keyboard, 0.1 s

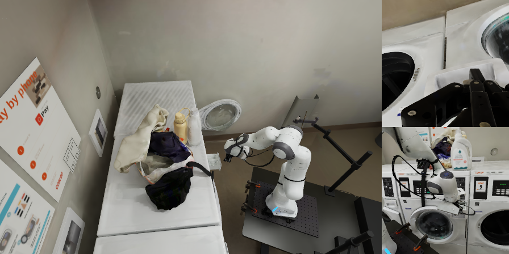R 287 1435 997, -34 94 6, -19 0 -98, 0. Camera 1170, 0 72 69, 100 0 0

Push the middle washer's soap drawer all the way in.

> a11 s1
